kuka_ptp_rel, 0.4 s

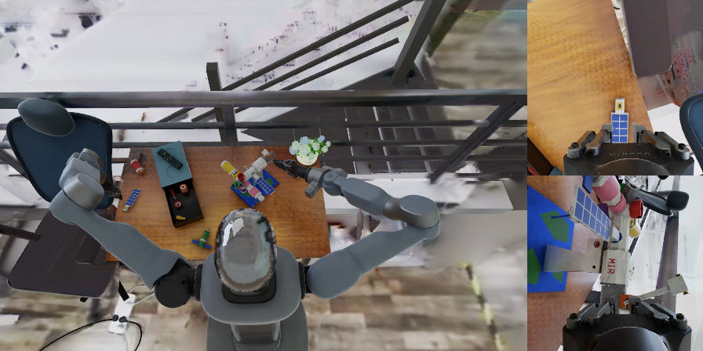R joints 41 27 -101 104 -14 11 15, 549 -101 197, 56 76 -33, 16 30 94, 18. L joints 107 44 -16 -67 84 -30 -46, 433 606 107, 2 -2 -100, 33 95 -2, 27. Camera -157 -35 1370, 48 -1 -88, -2 -100 0

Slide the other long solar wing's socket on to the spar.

R: GRIP(18.6)
L: PTP_REL {A1 7.11, A2 2.73, A3 0.40, A4 3.74, A5 -3.39, A6 1.48, A7 -1.79}
L: GRIP(28.4)
